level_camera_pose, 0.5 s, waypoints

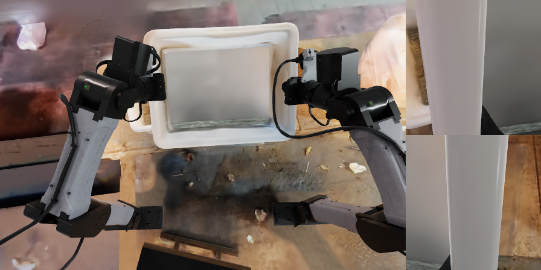R 239 537 334, -22 74 63, 98 15 15, 12. L -136 521 327, 13 81 57, 99 -14 -3, 12. Camera 856, -1 94 33, 100 1 0
R560634334478574563598515515012 L466630332513581557599486497012

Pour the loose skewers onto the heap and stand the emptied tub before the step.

R559633337482572567598511514000 L464629333513580559599487497000
